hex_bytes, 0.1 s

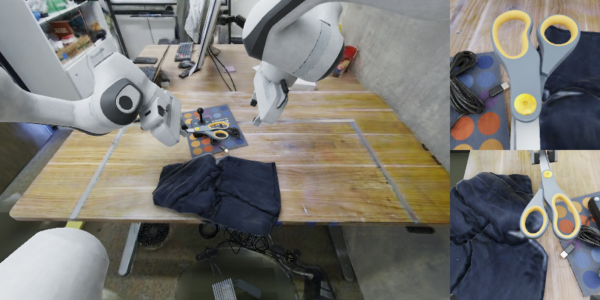R 79 356 486, -40 92 -1, 1 1 100, 77. L -139 450 517, 54 84 7, 11 1 -99, 15. Camera 616, -1 73 69, 100 2 0

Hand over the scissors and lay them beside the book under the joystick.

7F77E880F8067A981700070176A7688287F37C3FFF
